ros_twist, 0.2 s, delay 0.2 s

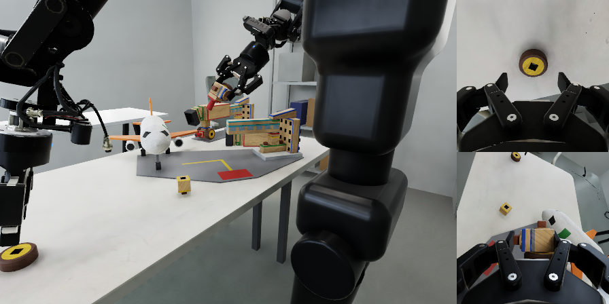R 354 37 248, 31 67 -67, 90 3 44, 59. L 355 540 59, 8 24 -97, -95 32 0, 77. Camera -131 587 296, 62 -73 -29, -77 -64 0

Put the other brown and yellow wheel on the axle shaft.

right_twist: {linear: {x: 0.019, y: -0.018, z: 0.015}, angular: {x: -0.24, y: -0.45, z: 0.22}}
right_gripper: {position: 0.019}
left_twist: {linear: {x: 0.000, y: 0.000, z: 0.000}, angular: {x: 0.00, y: 0.00, z: 0.00}}
left_gripper: {position: 0.078}
